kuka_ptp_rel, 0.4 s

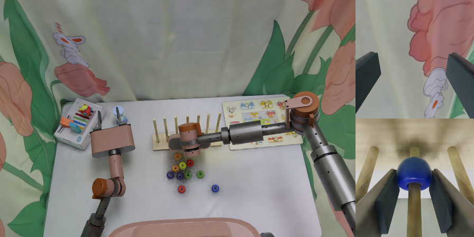R joints -8 98 -16 -80 49 76 -82, 508 -34 55, 58 2 -82, -2 100 1, 27. L joints -86 -88 -62 121 61 -45 -51, 557 253 175, 98 18 0, -18 98 0, 59. Camera -8 -2 1171, 47 0 -88, -4 -100 -2

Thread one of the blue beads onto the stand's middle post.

R: PTP_REL {A1 -3.30, A2 -0.34, A3 1.50, A4 0.45, A5 -3.64, A6 1.05, A7 -0.96}
R: GRIP(42.4)
L: GRIP(59.8)
